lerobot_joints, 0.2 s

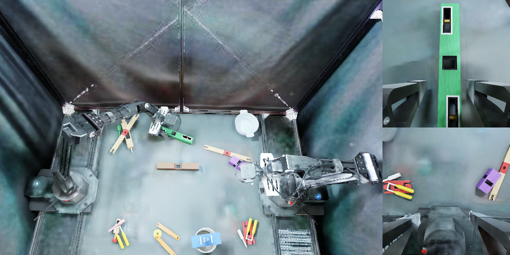R joints 2 -44 33 -2 92 1, 0 -310 250, 0 14 -99, 100 3 1, 61. L joints 48 30 3 -37 49 89, 303 62 33, -16 -48 -86, -94 34 -2, 53. Camera -253 -18 1228, 43 -3 -90, 1 -100 3
{"right_j1.pos": 2.0, "right_j2.pos": -43.7, "right_j3.pos": 32.7, "right_j4.pos": -1.6, "right_j5.pos": 91.7, "right_j6.pos": 1.5, "right_grip.pos": 99, "left_j1.pos": 47.8, "left_j2.pos": 29.5, "left_j3.pos": 3.2, "left_j4.pos": -37.0, "left_j5.pos": 49.1, "left_j6.pos": 89.5, "left_grip.pos": 86}

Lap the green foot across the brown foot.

{"right_j1.pos": 2.0, "right_j2.pos": -43.7, "right_j3.pos": 32.7, "right_j4.pos": -1.6, "right_j5.pos": 91.7, "right_j6.pos": 1.5, "right_grip.pos": 99, "left_j1.pos": 47.3, "left_j2.pos": 30.7, "left_j3.pos": 3.7, "left_j4.pos": -37.3, "left_j5.pos": 48.9, "left_j6.pos": 89.9, "left_grip.pos": 85}
